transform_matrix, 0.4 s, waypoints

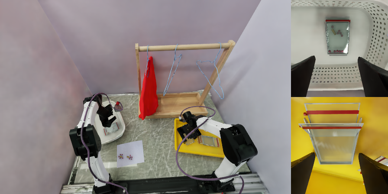R 274 -233 17, 8 2 -100, 31 -95 0, 85. L 401 348 127, 12 -31 -94, -92 -39 1, 80. Camera -53 73 893, 66 -1 -75, -5 -100 -3
right matrix: 0.947 0.311 0.083 0.274 0.310 -0.950 0.023 -0.233 0.085 0.004 -0.996 0.017; gripper: 0.085
left matrix: 0.375 -0.919 0.120 0.401 -0.866 -0.394 -0.309 0.348 0.332 0.012 -0.943 0.127; gripper: 0.080

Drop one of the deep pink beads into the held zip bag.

right matrix: 0.946 0.313 0.082 0.274 0.312 -0.950 0.027 -0.233 0.087 0.000 -0.996 0.017; gripper: 0.054
left matrix: 0.380 -0.917 0.124 0.399 -0.863 -0.399 -0.309 0.348 0.332 0.011 -0.943 0.125; gripper: 0.026
